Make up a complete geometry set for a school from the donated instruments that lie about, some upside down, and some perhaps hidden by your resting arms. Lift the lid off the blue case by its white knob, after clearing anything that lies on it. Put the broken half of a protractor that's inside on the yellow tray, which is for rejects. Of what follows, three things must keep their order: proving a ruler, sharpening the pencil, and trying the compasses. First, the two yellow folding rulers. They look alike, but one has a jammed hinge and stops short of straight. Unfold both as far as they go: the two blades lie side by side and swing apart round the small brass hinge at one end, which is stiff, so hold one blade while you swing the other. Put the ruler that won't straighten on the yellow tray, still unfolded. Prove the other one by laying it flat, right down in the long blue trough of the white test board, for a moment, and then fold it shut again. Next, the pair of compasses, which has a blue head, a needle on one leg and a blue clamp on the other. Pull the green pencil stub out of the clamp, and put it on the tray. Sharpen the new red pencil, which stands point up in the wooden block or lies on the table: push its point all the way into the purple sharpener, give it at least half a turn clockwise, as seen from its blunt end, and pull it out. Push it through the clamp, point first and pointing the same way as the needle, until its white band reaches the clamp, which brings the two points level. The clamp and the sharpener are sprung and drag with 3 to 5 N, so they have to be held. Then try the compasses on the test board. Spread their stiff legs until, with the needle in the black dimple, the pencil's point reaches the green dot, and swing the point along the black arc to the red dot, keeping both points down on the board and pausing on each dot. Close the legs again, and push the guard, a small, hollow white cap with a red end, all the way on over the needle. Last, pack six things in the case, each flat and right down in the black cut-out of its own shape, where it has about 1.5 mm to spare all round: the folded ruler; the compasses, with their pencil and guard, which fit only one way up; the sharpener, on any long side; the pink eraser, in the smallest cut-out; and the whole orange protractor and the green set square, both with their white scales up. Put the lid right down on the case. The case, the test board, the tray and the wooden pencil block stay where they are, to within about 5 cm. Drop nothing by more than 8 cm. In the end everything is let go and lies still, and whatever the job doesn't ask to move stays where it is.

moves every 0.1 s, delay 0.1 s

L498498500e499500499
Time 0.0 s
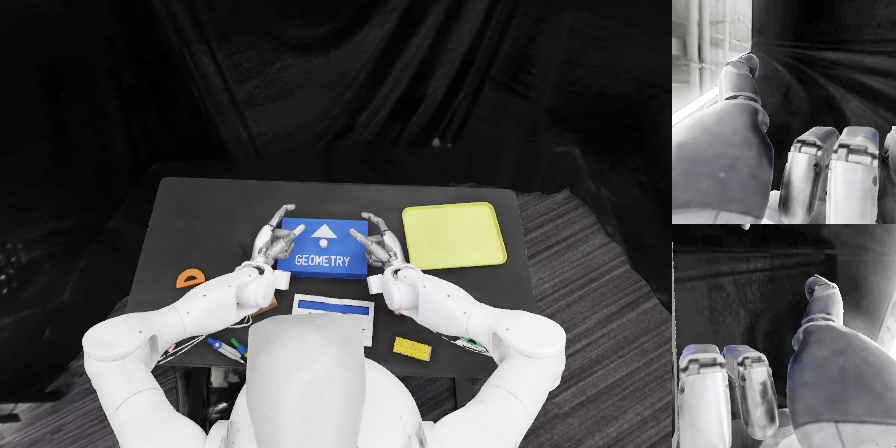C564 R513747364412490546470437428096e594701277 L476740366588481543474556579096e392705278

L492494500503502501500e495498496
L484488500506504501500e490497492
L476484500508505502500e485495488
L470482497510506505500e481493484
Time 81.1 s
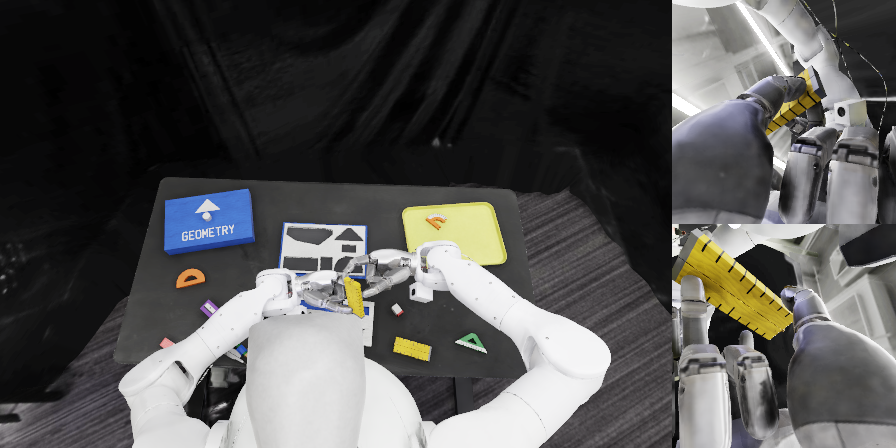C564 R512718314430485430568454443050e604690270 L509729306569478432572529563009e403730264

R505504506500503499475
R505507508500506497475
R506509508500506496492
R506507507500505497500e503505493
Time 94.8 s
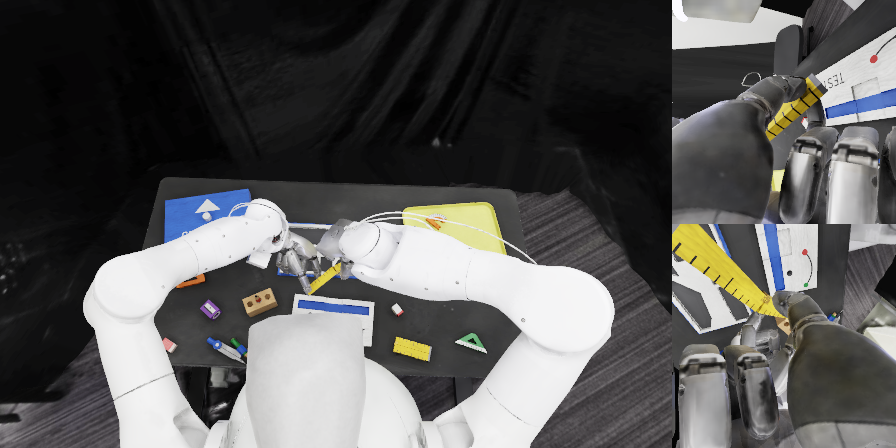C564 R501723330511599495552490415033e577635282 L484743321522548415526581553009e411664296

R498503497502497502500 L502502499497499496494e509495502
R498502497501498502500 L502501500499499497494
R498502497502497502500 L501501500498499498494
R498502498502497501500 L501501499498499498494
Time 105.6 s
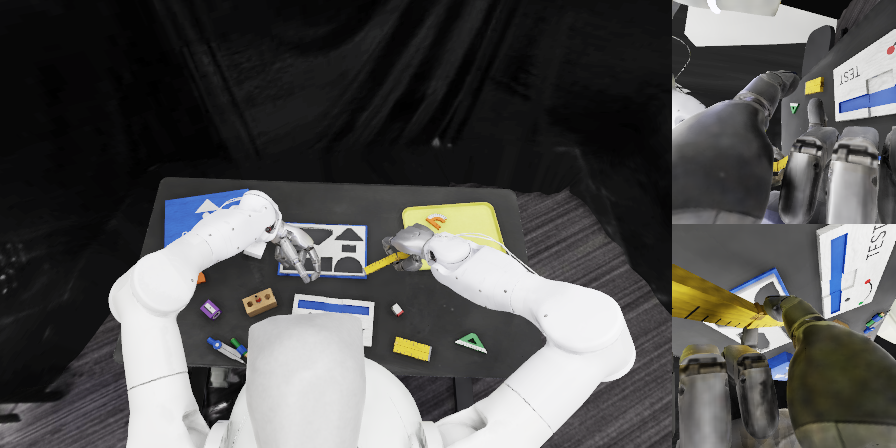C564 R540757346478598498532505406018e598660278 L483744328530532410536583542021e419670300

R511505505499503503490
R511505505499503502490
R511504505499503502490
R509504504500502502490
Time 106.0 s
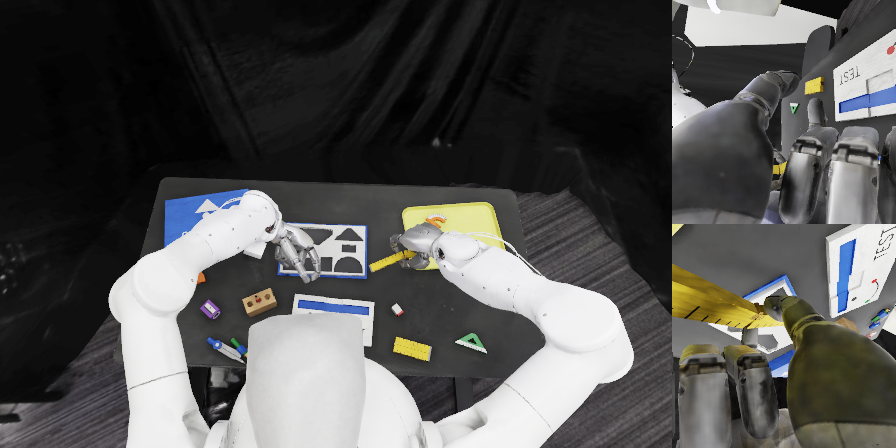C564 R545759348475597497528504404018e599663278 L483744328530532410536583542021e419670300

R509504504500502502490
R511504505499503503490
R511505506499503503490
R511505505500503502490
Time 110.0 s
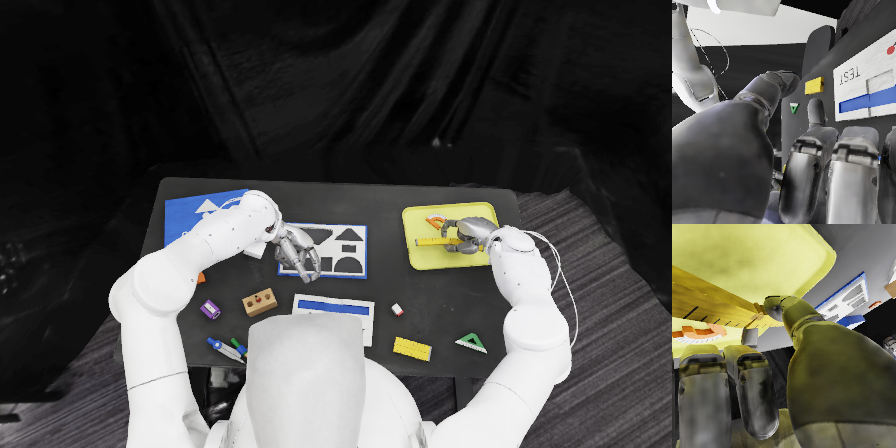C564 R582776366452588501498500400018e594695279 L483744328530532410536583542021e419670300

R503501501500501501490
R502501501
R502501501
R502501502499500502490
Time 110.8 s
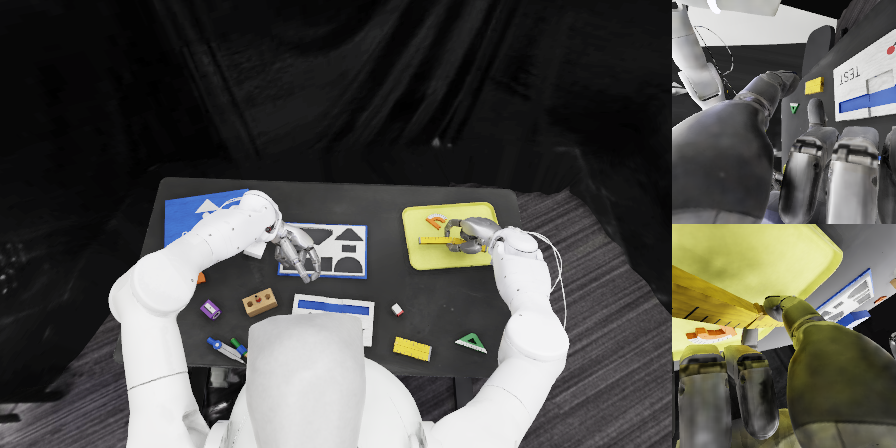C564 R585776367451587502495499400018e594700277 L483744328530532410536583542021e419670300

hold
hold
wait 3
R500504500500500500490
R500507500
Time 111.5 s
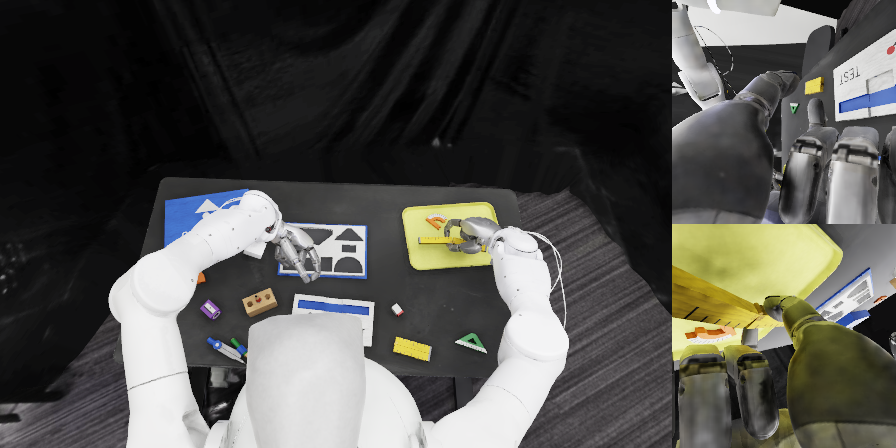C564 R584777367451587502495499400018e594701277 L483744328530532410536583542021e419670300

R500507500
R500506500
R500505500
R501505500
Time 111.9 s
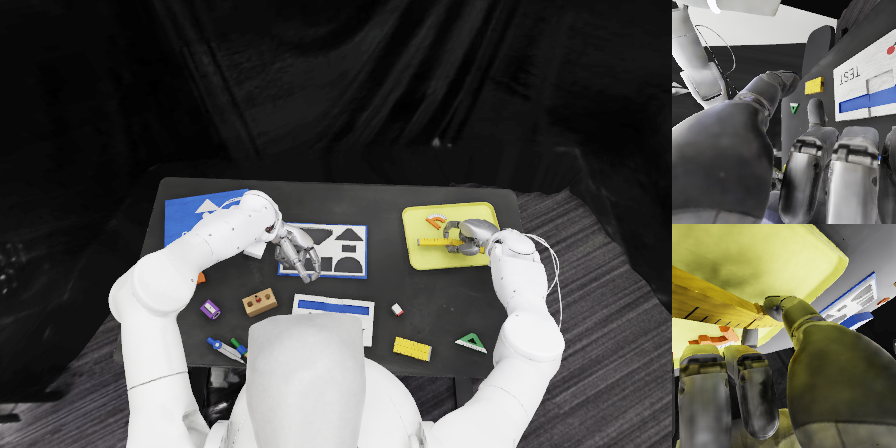C564 R584779367451587502494499400018e592703277 L483744328530532410536583542021e419670300

R501505500500500501490
R500505501
R500505501
R501504500
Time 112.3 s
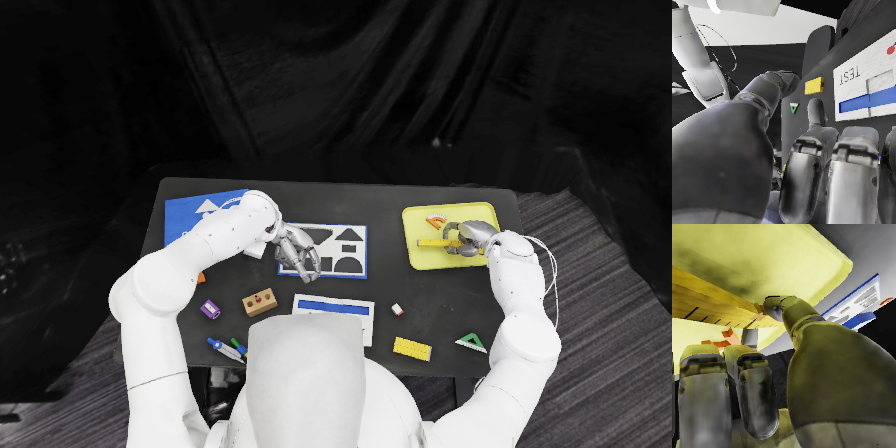C564 R584781367451587503493499400018e591704277 L483744328530532410536583542021e419670300

R501504500
R501504501
R501504501
R501503501
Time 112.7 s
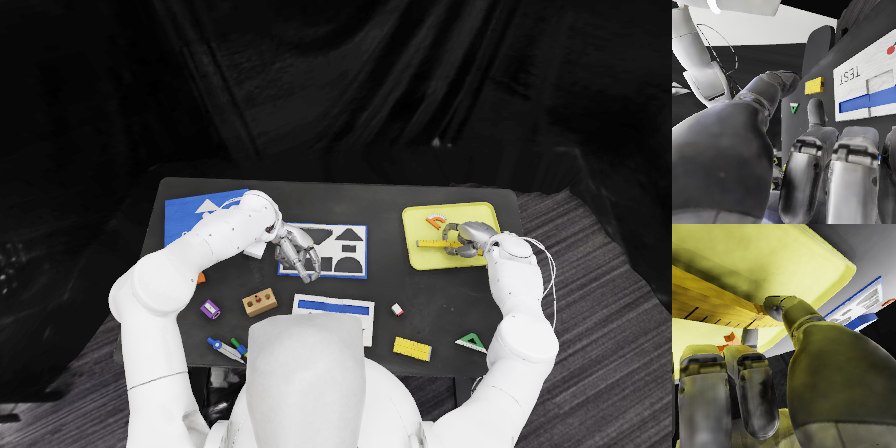C564 R584783367452588503492500400018e591705277 L483744328530532410536583542021e419670300

R500502500500500500490
R500502500
hold
hold
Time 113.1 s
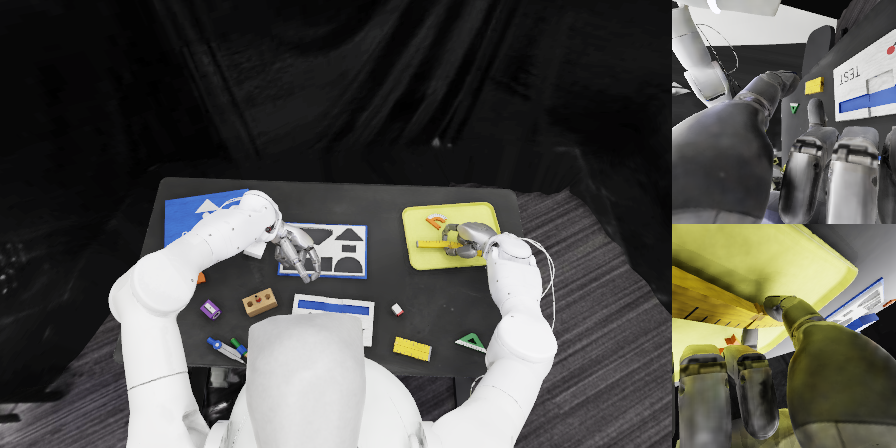C564 R584783367452588504492500400018e590706277 L483744328530532410536583542021e419670300

hold
R500502500
R500503500
R500503500500500499490
R500503500
R500504500
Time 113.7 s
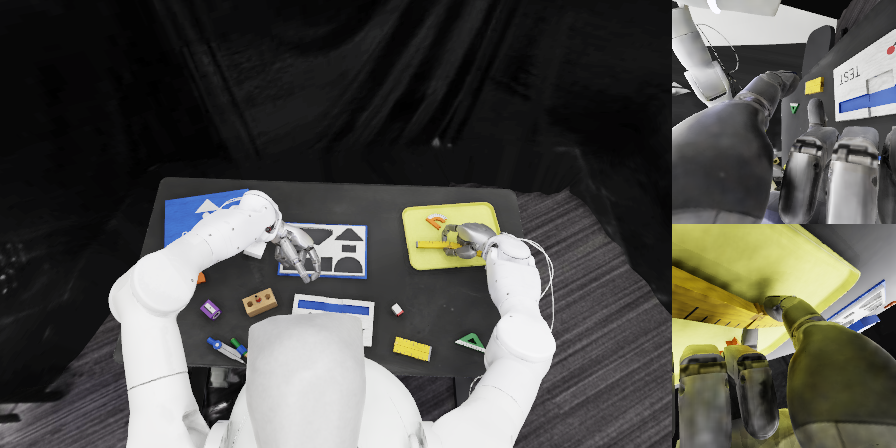C564 R584784366453588504492500400018e590706277 L483744328530532410536583542021e419670300

R500503500
hold
hold
hold
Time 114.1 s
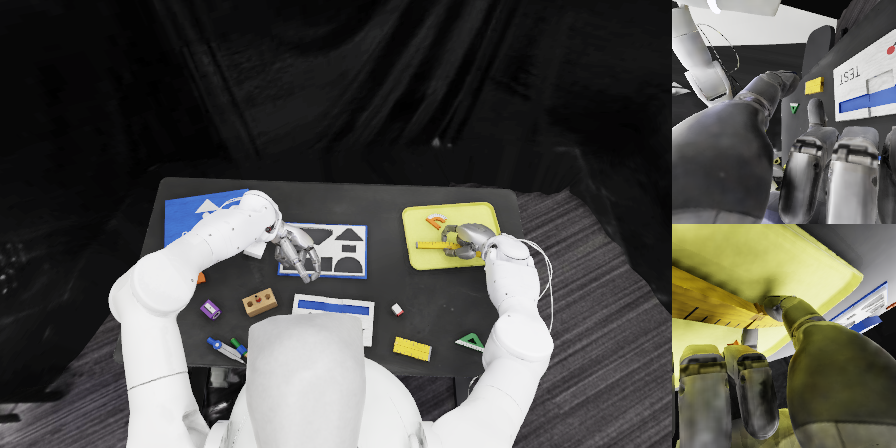C564 R584785366453588504492500400018e589707278 L483744328530532410536583542021e419670300

hold
R500500500500500499514
R500500500500500499507
hold
hold
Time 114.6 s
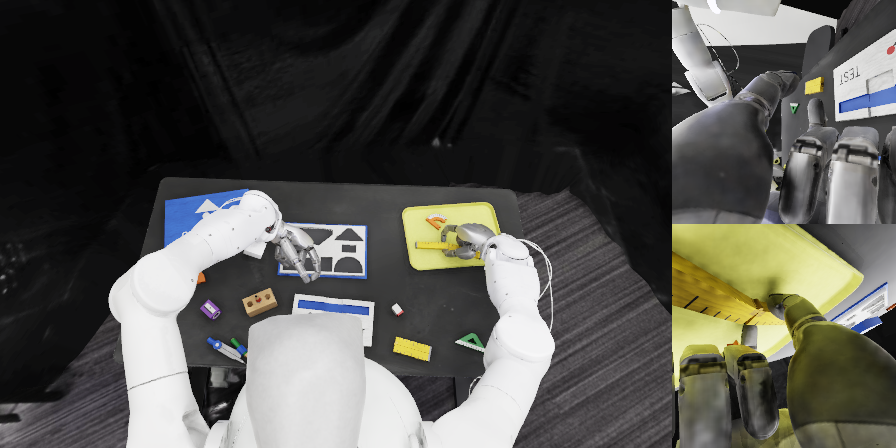C564 R584785366454588504492500400023e590707277 L483744328530532410536583542021e419670300

hold
hold
R500497500500500500507
R500494500500500500507
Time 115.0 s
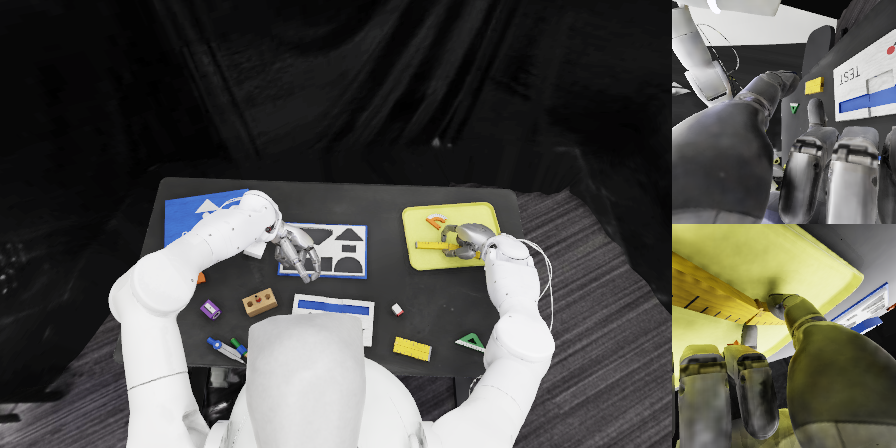C564 R584785366454588504492500400024e590706277 L483744328530532410536583542021e419670300

R501490500
R500487499
R500486498
R500486498
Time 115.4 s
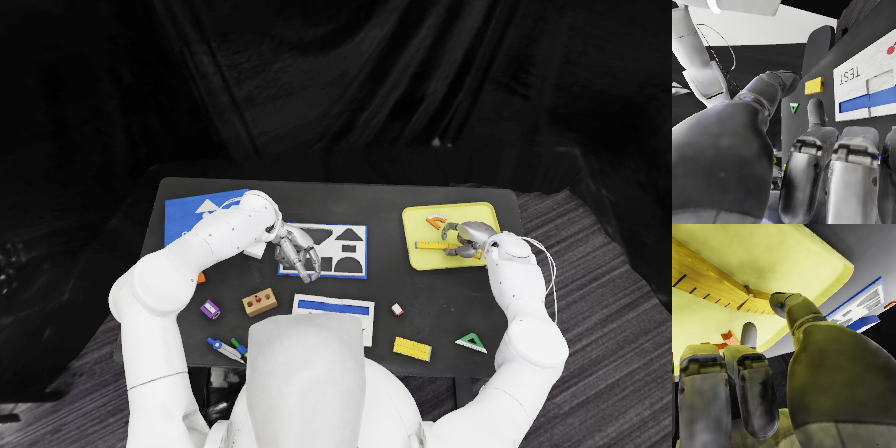C564 R584781366454589504492500400028e594703275 L483744328530532410536583542021e419670300

R501486499
R501485499
R500490499
R498496495500501501529
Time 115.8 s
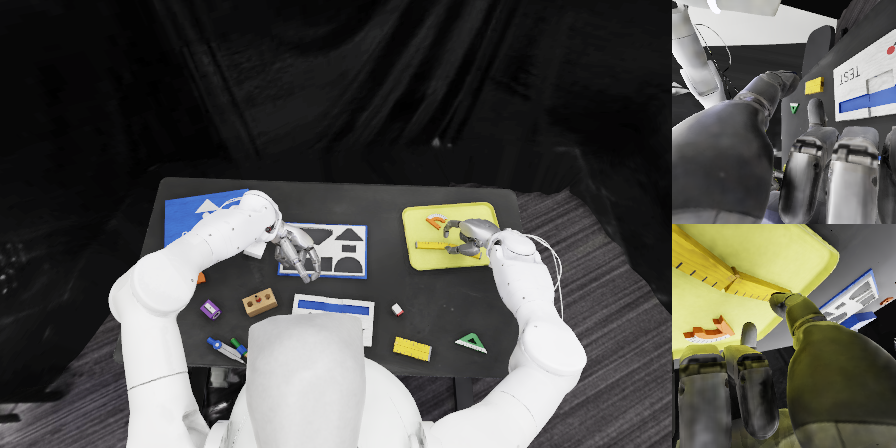C564 R584775365454589504492500400028e599699271 L483744328530532410536583542021e419670300

R495499489500501501529
R496500487500501500513
R496499488
R495499488
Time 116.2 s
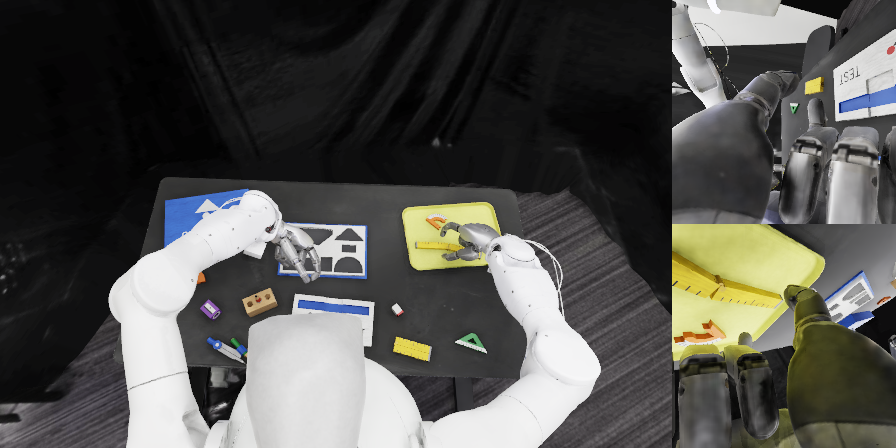C564 R582774361453588504491500400055e603698266 L483744328530532410536583542021e419670300

R495499487500502500500
R496500487
R497500490
R496500490
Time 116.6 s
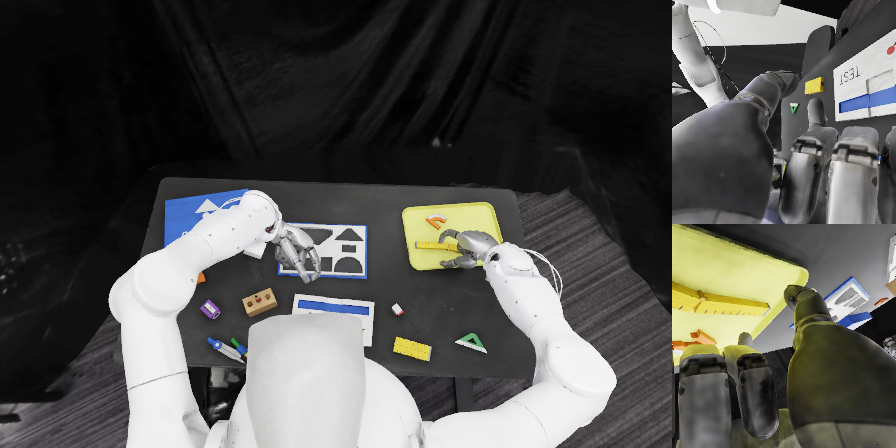C564 R580774356453588505489500401055e607695261 L483744328530532410536583542021e419670300

R495500488500502501500
R495500487
R496500488
R496500488
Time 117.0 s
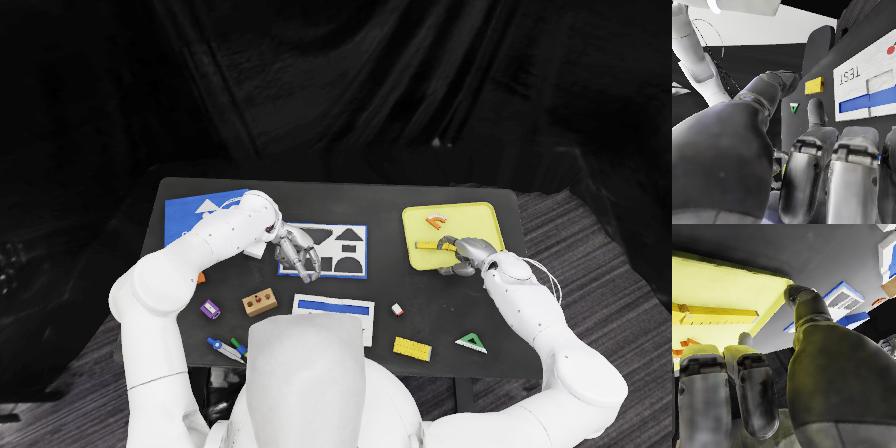C564 R578774350453588505488500401055e609694257 L483744328530532410536583542021e419670300

R495500487500502500500
R495500487
R496500490
R496500490
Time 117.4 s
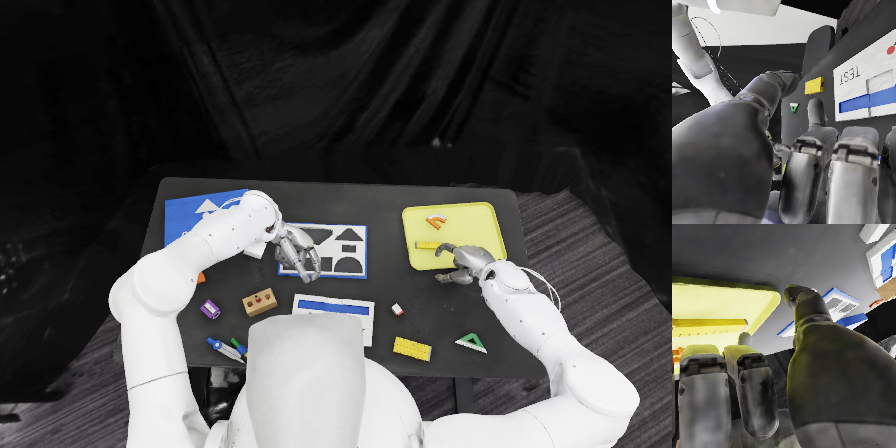C564 R576774345453588506486500401055e612691253 L483744328530532410536583542021e419670300

R495500488500501501500
R495500487
R495500487500502500500
R495500488
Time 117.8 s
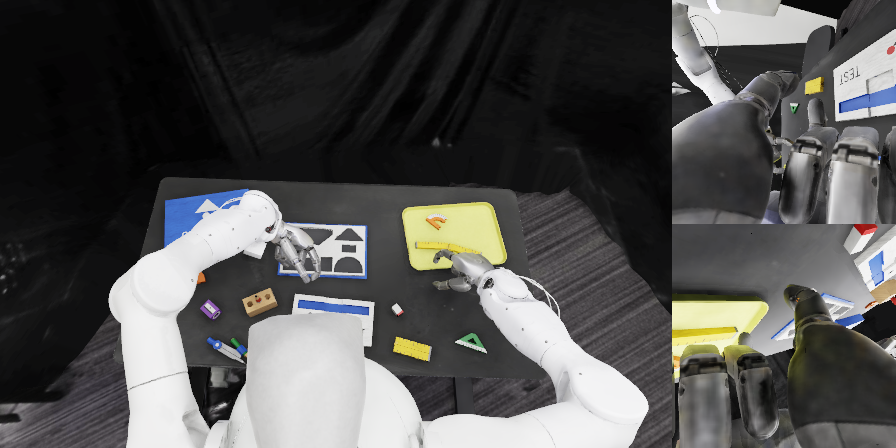C564 R574774340453588507485500401055e613689250 L483744328530532410536583542021e419670300

R495500488
R495500487500501500500
R497500489
R497500490500501500500
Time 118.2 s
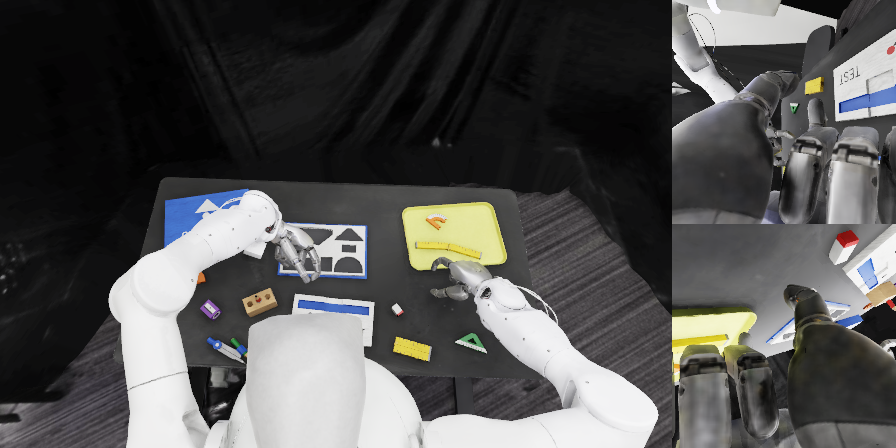C564 R571774334453588507484500401055e614687246 L483744328530532410536583542021e419670300

R495500488
R495501487500501500500
R495501487500502500500
R495500487
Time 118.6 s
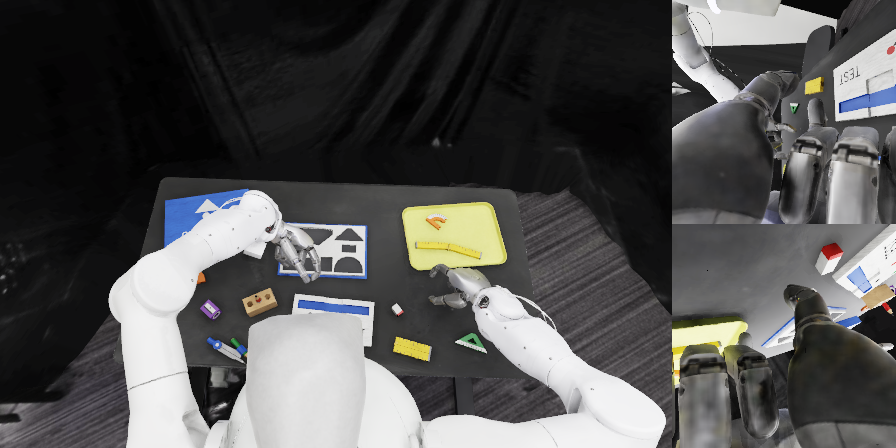C564 R570775329453588508482500402055e615685244 L483744328530532410536583542021e419670300

R495500488
R495500488500501501500
R496500489
R496500489500501500500
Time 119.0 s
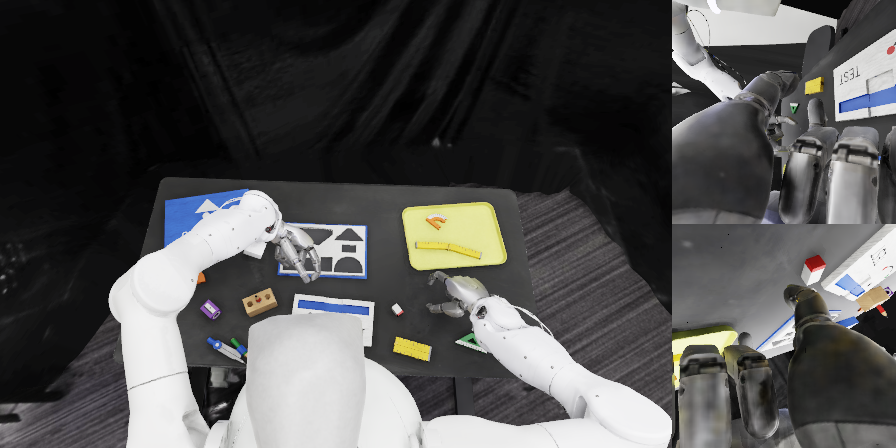C564 R567775324452587509481499402055e616683241 L483744328530532410536583542021e419670300

R495500488
R495500488500501500500
R495500487500502500500
R495500487
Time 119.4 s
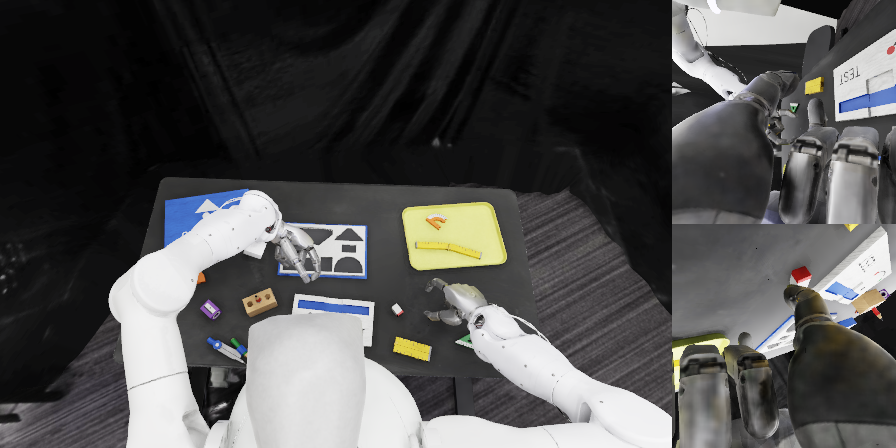C564 R565775319452587510479499402055e617681239 L483744328530532410536583542021e419670300

R495500488
R495500488500501500500
R496500489
R496500489500501500500
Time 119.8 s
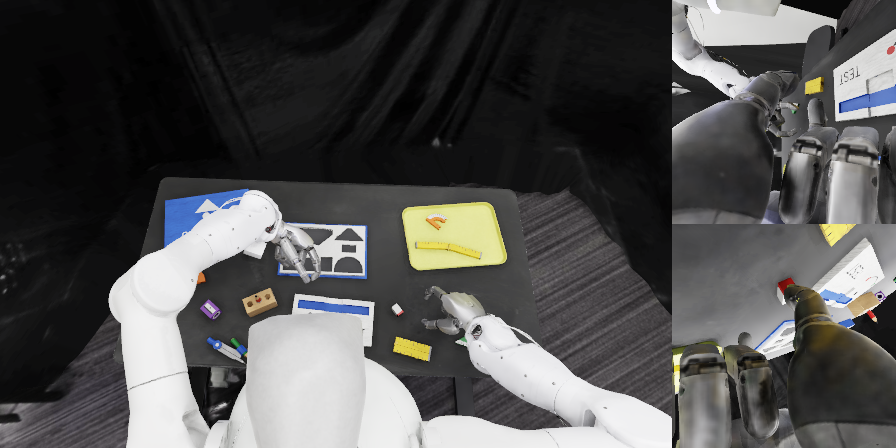C564 R563775313452587510478499402055e617680237 L483744328530532410536583542021e419670300

R495500488500502501500
R495500487
R495501487
R495501488500501500500
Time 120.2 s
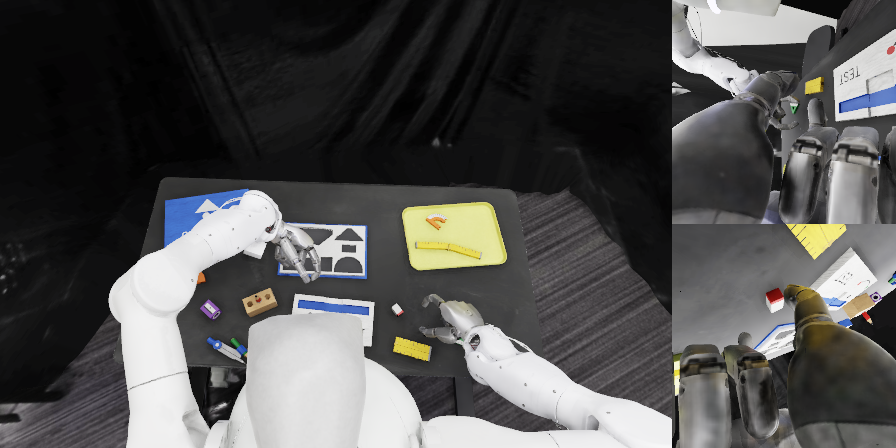C564 R561775308452587511476499403055e617678235 L483744328530532410536583542021e419670300

R495500488
R495500488500501500500
R495500489
R496500490
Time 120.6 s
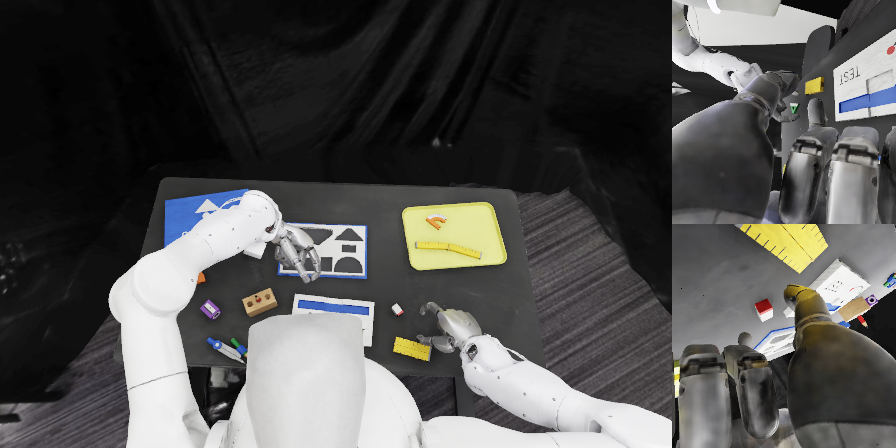C564 R559775303452587512475499403055e617677234 L483744328530532410536583542021e419670300

R497500491500501500500
R497500492
R496500492
R497500493501501500500
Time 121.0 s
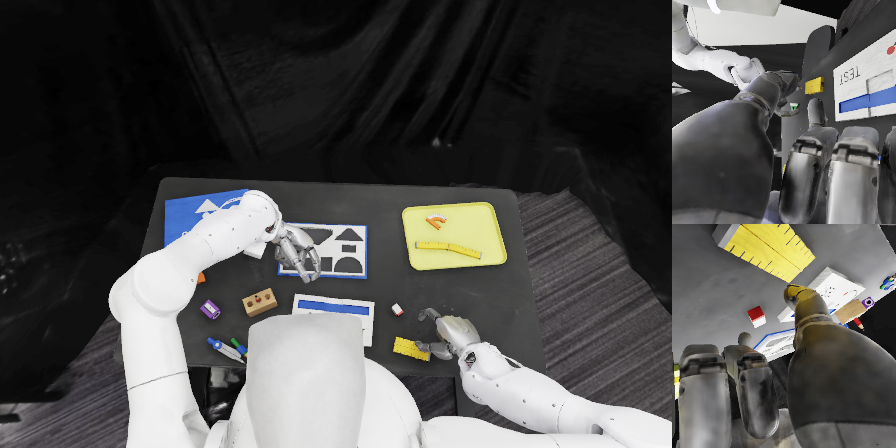C564 R558775299452587512474499403055e617676233 L483744328530532410536583542021e419670300

R498499494
R498499494
R498500495
R498500496500501500500
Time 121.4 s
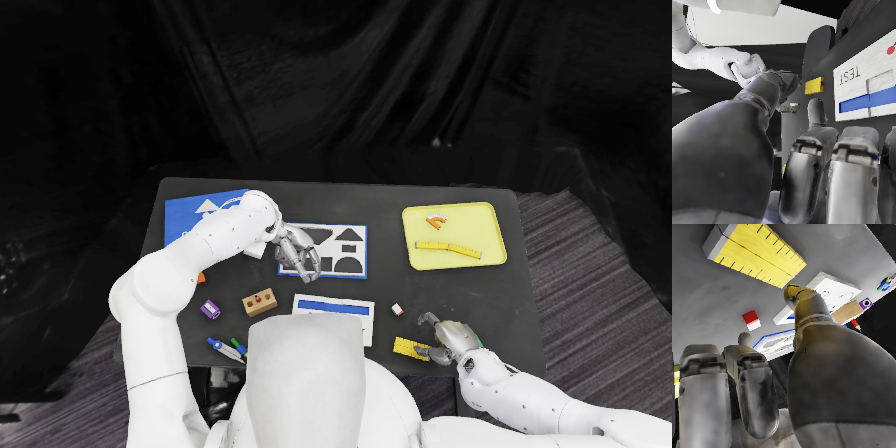C564 R557775296452587513474500404055e617675232 L483744328530532410536583542021e419670300

R498500496
R498500496
R498500497
R499500497
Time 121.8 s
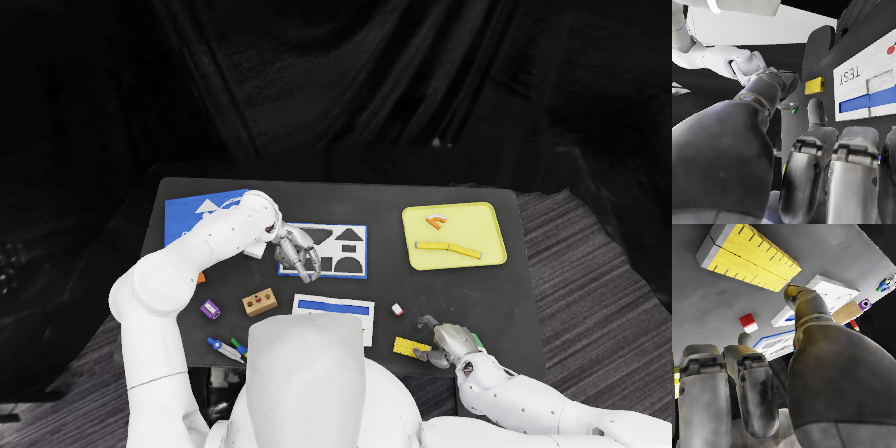C564 R556775294452587514473500404055e617675232 L483744328530532410536583542021e419670300

R499500497
R499500497
R499499497500501501500
R499499497
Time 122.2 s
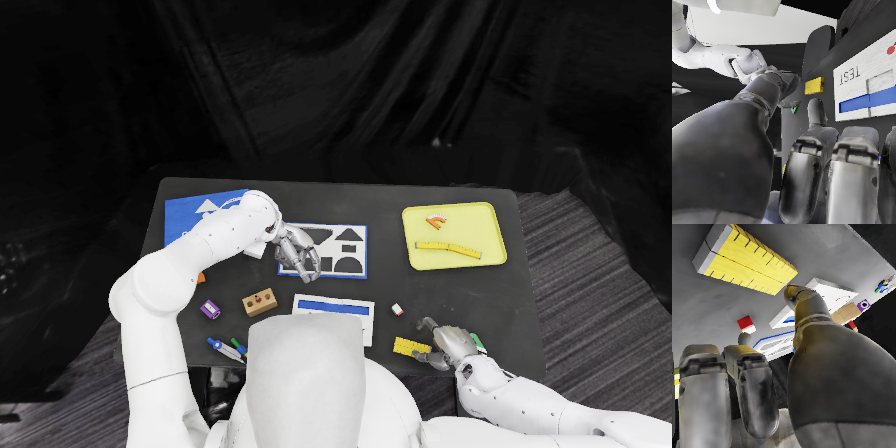C564 R556775293452587514473500404055e617675232 L483744328530532410536583542021e419670300

R498500497
R498500497
R498500497
R499500497
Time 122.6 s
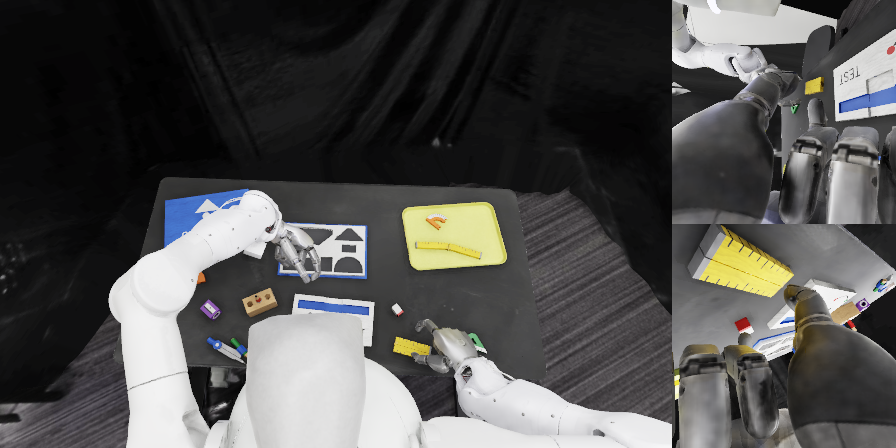C564 R555775292452586514472500404055e617675232 L483744328530532410536583542021e419670300

R499500498
hold
hold
hold
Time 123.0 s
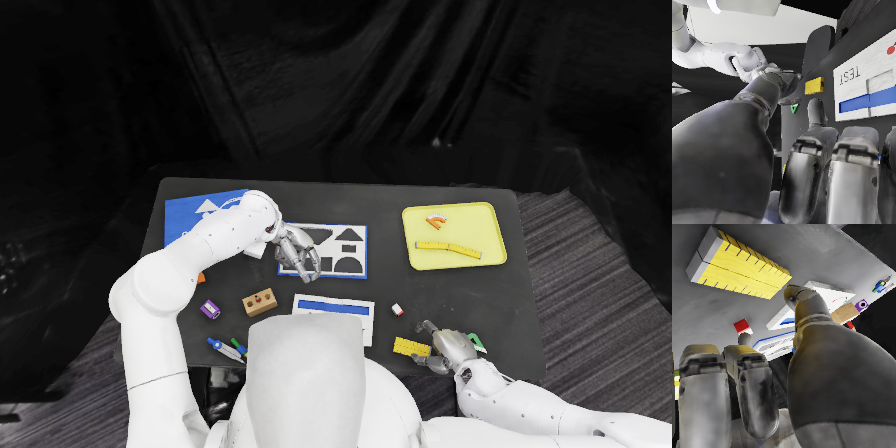C564 R555775291452587514472500404055e617675232 L483744328530532410536583542021e419670300

hold
R500504498
R500508497
R499508497
R499508497500501500500
R500507497
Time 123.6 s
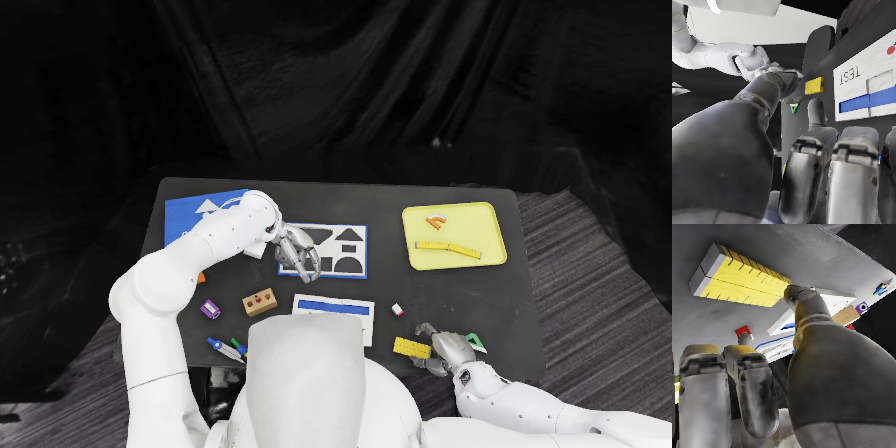C564 R555778290452586514472500404055e617677233 L483744328530532410536583542021e419670300

R500506498
R499506498
R499504499
R500504500500500499493
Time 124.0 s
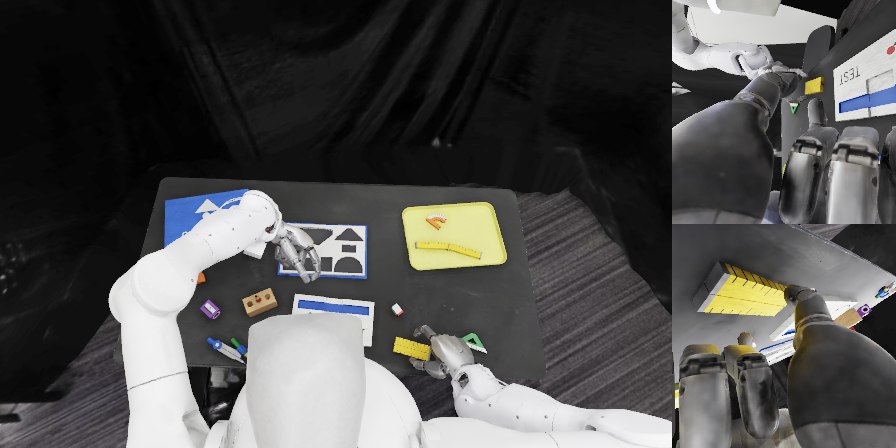C564 R554781289452586514471500404055e617679234 L483744328530532410536583542021e419670300

R500504500500500499493
R500504499
R500504499
R500503500
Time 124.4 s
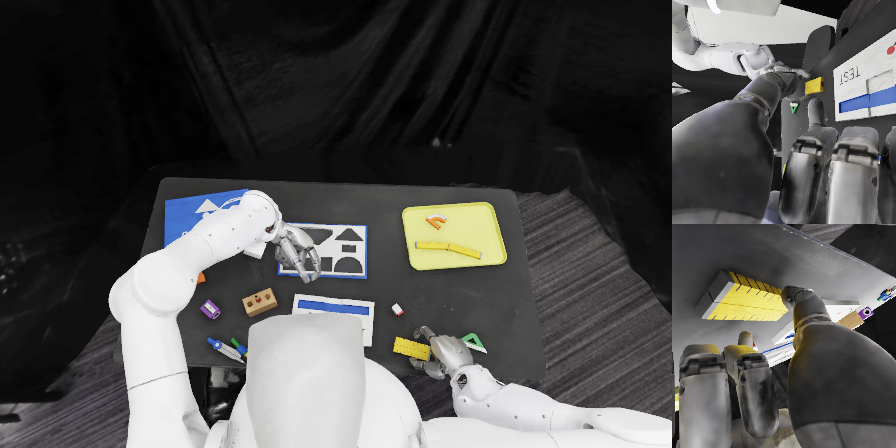C564 R554782289453587514471500404051e617680235 L483744328530532410536583542021e419670300

R500503500
R500503500
R500503500
R500503500
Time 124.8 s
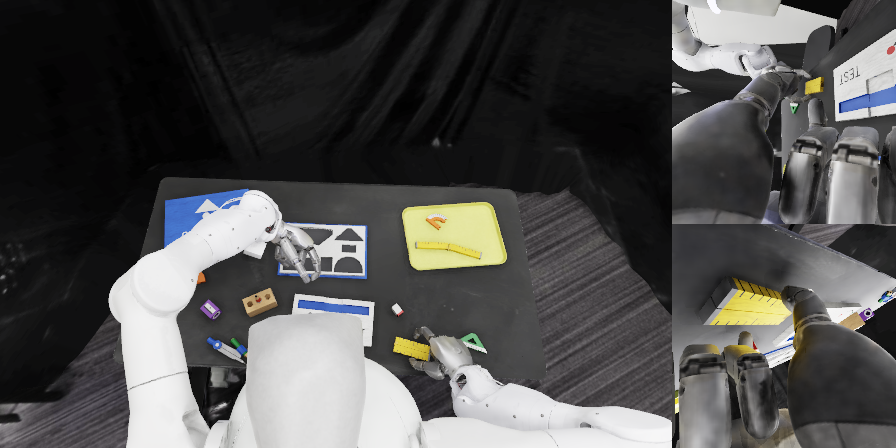C564 R554784289453587514471500404051e617681235 L483744328530532410536583542021e419670300

R500503500
R500503500
R499503500500500501492
R498503501500500501492
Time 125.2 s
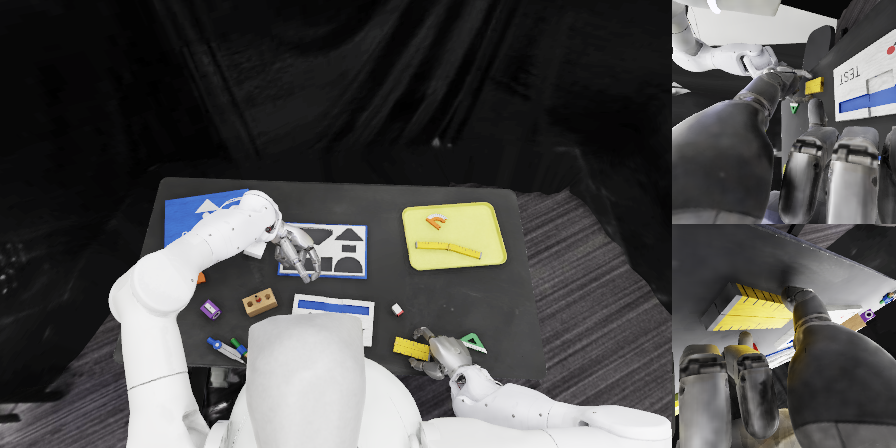C564 R554785289453587514471500404048e617682236 L483744328530532410536583542022e419670300

R499503501
hold
R500501500499500500487
R500501500499500499487
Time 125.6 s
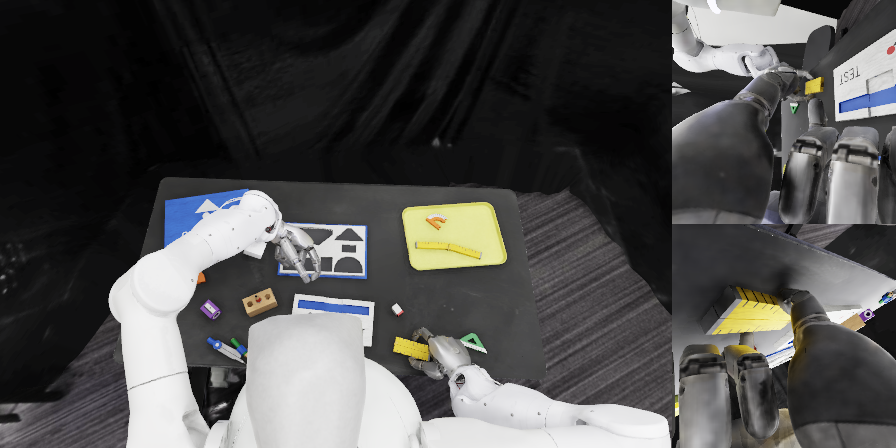C564 R554786289452586514472500404041e617683236 L483744328530532410536583542022e419670300

R501501500499501499493
R501501500500501500493
R502501501500501500493
hold
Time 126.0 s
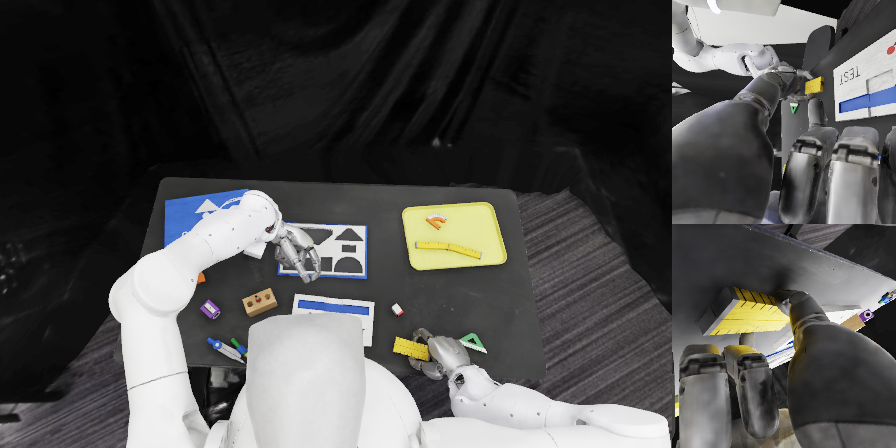C564 R554786289452586514472500404038e617683236 L483744328530532410536583542022e418670300

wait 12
R501495500 L504500499507499497505
R501489500 L508499498514499495505
R499487502498499501490 L506498499512500497500
R498487504497499502490 L504499499507500498500
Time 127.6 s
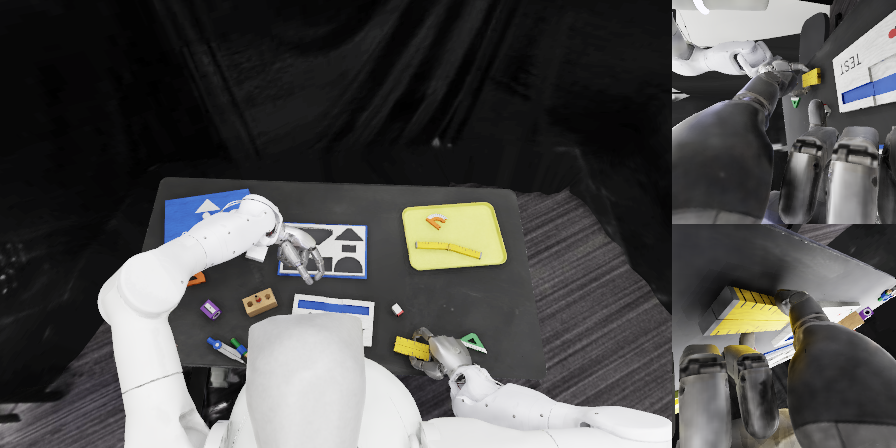C564 R554783289452587513471499404038e617681235 L485744327532542415539576552025e415667298

R497487504497499502490 L503500499506499498500
R497487504497499502490 L503500499507499498500
R497487504497500503490 L504500499507500498500
R495491506495499505490 L504500499508500498500
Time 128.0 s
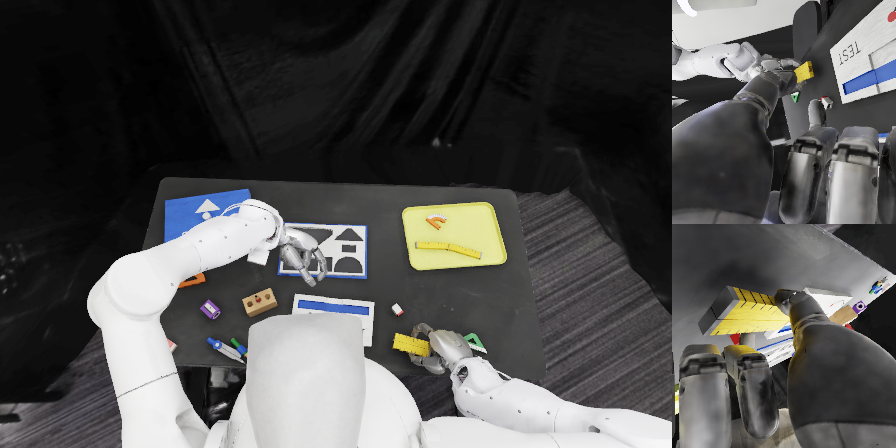C564 R552777291449586509473493404038e617677233 L487744327534550420541569560025e412665297

R492494509493498506490 L505499499509500497500
R491494510492498506490 L505499499509500497500
R494495507494498504490 L503500499507499498500
R494495507494498505490 L504499499507499498500
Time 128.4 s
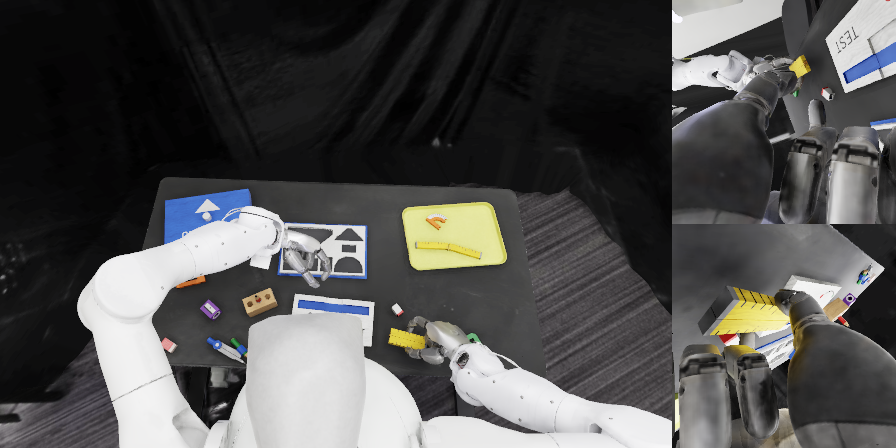C564 R549774294442582498476481405038e617677234 L489744326536558427543559569025e410663296

R492495508492498507490 L505499499509500497500
R491494509492498506490 L505500499510500497500
R493495507495499504490 L504500499507500498500
R493495507495499505490 L504499499506499498500
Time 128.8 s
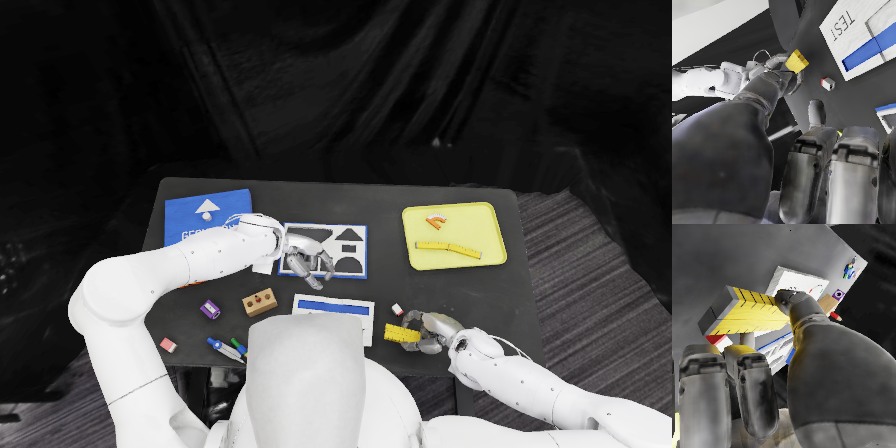C564 R546772297436576488480469407038e617679236 L491743326539566435545548576025e407662294

R491495508492498506490 L505499499509499497500
R491494509492498507490 L505500499510500497500
R493495507495498505490 L503500499507500498500
R493495507495498505490 L503499499507500498500
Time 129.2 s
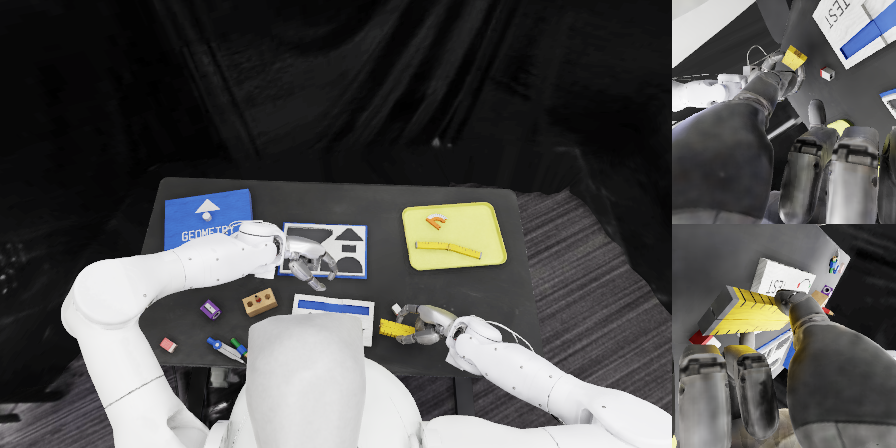C564 R542770300431569478486457411038e617681239 L493743325541572444546536581025e405661293

R492494509492498506490 L505499499509499497500
R491494509492498506490 L505500498509499497500e492503497
R493496507495499505490 L503500499506500498500
R493496507494499505490 L504500499507500498500
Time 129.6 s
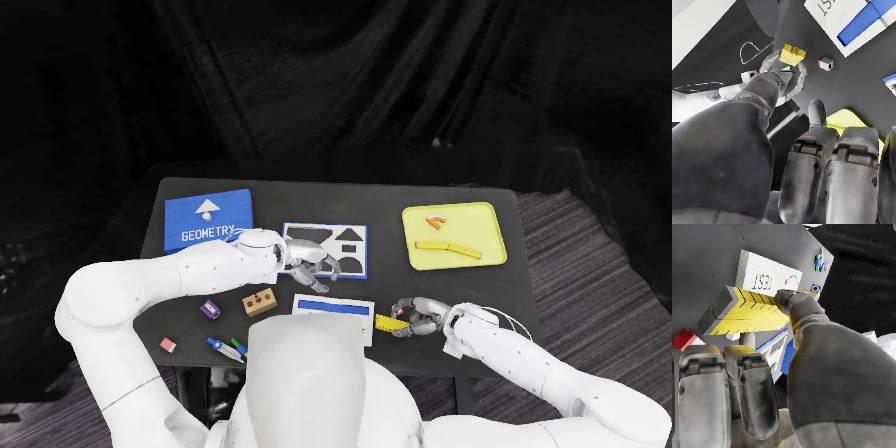C564 R539768303426560469492447416038e616684243 L495743325544577454546524585025e402661291

R491494508492498506490 L506500498509499497500
R490493509492497507490 L505500498509499497500
R493495507495498505490 L503500499507500498500
R493495507495499505490 L504500499507500498500
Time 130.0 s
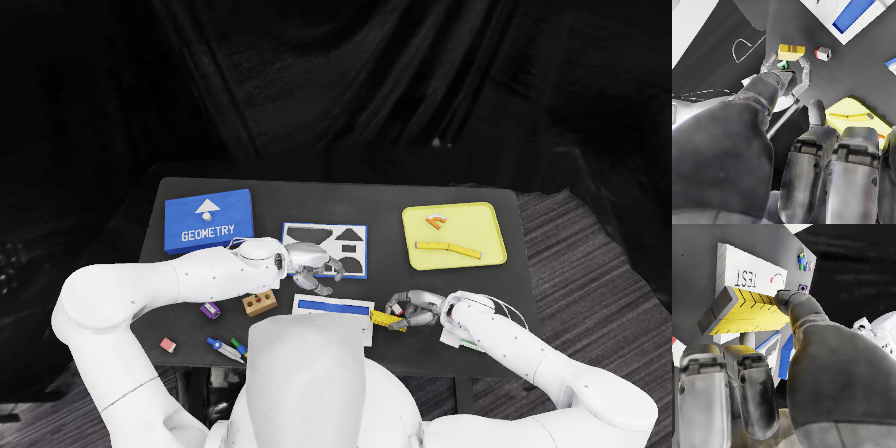C564 R536766306423550461499438422038e614688248 L497743324548580464547512588025e401661291

R492494508492498506490 L505500499509499497500
R491494509492498507490 L505500498509499497500
R493496507494499505490 L503500498506500498500
R493495507494498505504 L504500499507500498500
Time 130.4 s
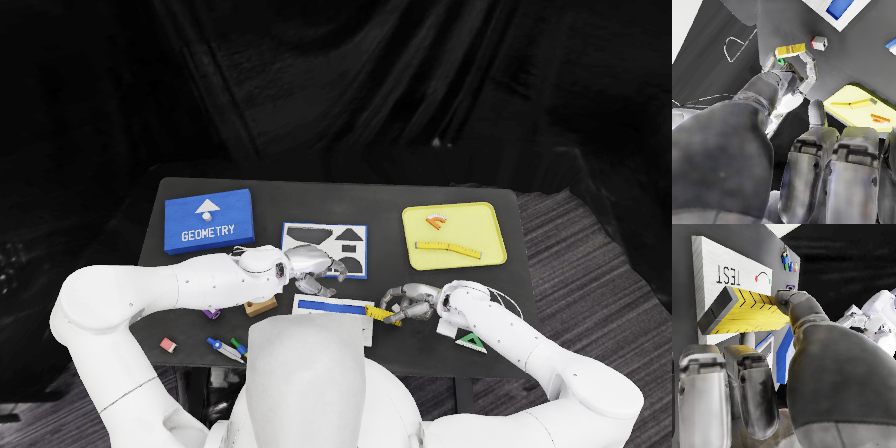C564 R532764309420539454506430429038e612691252 L499743323551582474546499589025e400662290

R492494508493498506500 L505500499509500498500
R491494508493498506500 L505500498508500498500
R493495507494498505500 L504500499507499498500
R493496506495499504500 L503500499506499498500
